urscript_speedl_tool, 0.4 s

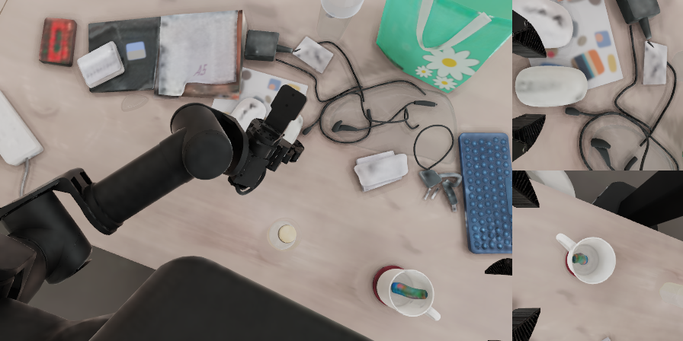R 392 738 -110, -35 94 1, 5 1 100, 105. L 52 882 225, 25 89 39, 84 0 -55, 67. Camera 940, 0 99 17, 100 0 0

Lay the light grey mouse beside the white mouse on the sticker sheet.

speedl(in_tool([0.000, 0.000, 0.000, 0.00, 0.00, 0.00]), a=5) # right
rq_move(0) # right
speedl(in_tool([-0.003, 0.000, -0.186, 0.00, -0.01, 0.00]), a=5) # left
rq_move(92) # left
